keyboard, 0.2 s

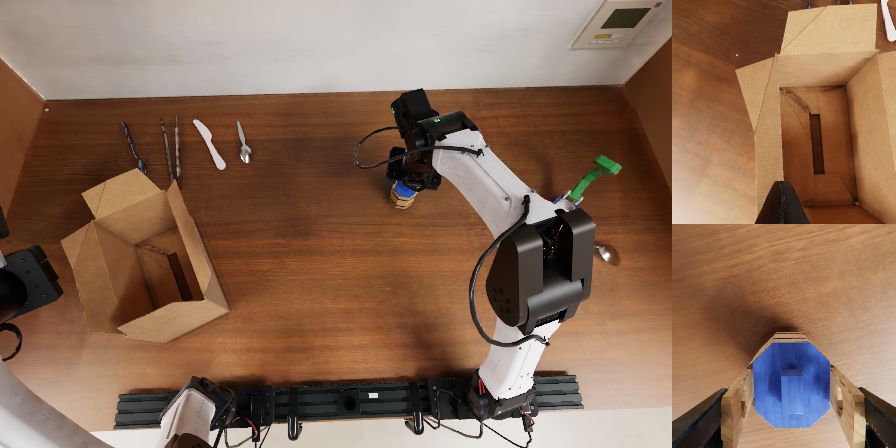R 161 691 379, 5 97 24, 98 0 -18, 58. L -392 468 120, -24 82 52, 91 0 42, 0. Camera 793, 0 93 36, 100 0 0

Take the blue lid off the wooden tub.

R> a6 f2 s7 e7 x5
